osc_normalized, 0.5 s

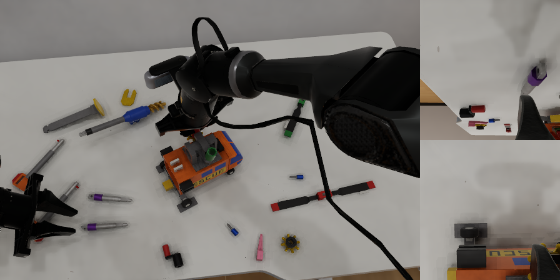R 414 15 111, 23 10 -97, 39 -92 -1, 19. L 272 260 49, -4 -69 -73, 100 -3 -3, 30. Camera 19 24 718, 51 -6 -86, -11 -99 0

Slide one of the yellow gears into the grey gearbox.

[-0.018, -0.009, 0.011, 0.000, 0.000, 0.000, 0.89, 0.000, 0.000, 0.000, 0.000, 0.000, 0.000, 0.42]
